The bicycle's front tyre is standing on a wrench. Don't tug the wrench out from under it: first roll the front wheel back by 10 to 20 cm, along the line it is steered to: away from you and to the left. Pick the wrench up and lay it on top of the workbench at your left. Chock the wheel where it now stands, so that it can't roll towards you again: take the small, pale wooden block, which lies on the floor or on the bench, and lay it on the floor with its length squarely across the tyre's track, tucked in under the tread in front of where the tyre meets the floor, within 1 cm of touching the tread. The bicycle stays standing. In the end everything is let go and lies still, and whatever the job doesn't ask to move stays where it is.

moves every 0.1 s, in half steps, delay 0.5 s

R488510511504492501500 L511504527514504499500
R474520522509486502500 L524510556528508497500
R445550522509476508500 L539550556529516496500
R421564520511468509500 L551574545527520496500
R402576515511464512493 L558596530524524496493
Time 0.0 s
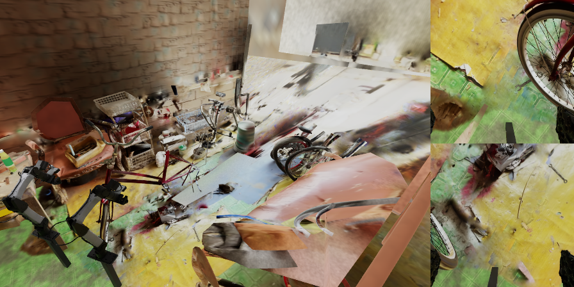C535 R333823526516587547595501467094 L178824576513588546595502469094

R395580517511462512493 L565604531524528496493
R391586522511460515493 L569608533525530495493
R392588525513460516500 L570606537525532495500
R392588527513462519495 L572602539528532492495
R391584529515464520500 L574602543528532492500
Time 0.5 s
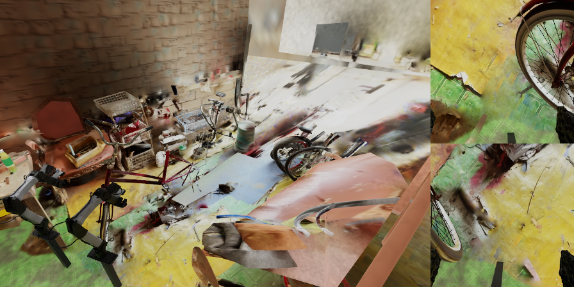C535 R323838526504589545598506479091 L184842581517586548593503462091

R394582534516468518500 L572610541528534492494
R397582537516472518500 L571616540526534493500
R407582540514478517500 L563616537528534492494
R416584542513482516500 L562614535529534490500
R429586542510488513495 L554616529528536492494
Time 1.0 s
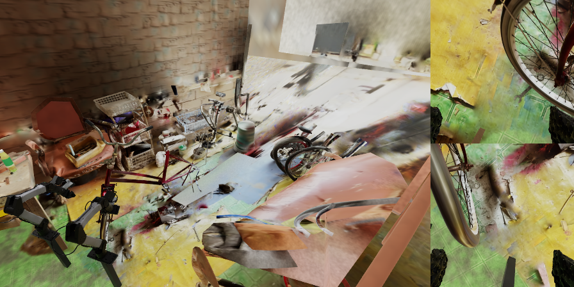C535 R301862526483591539599516507082 L194872582525585547585505448082

R436582543508492512495 L551618524526536493500
R446578531504496508500 L544624513524536494494
R453580519499496507500 L539630503519536495500
R465566505495498506500 L529638490514536496494
R476552498492498504500 L522642482511538496500
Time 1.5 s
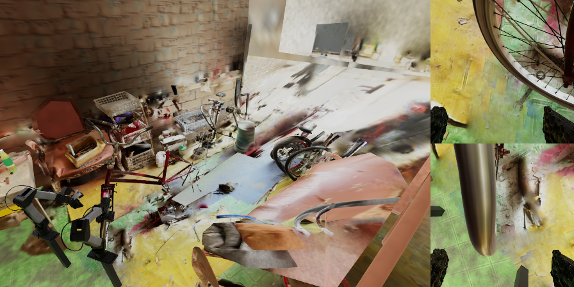C535 R284883528470589533594522524079 L201904581532584543575506434073

R485524503 L515644476508536496494
R488508505 L512646482507536495500
R490502502 L510646482507534495493
R492502501 L503648477502532494495
R491504498 L497650469499530494493
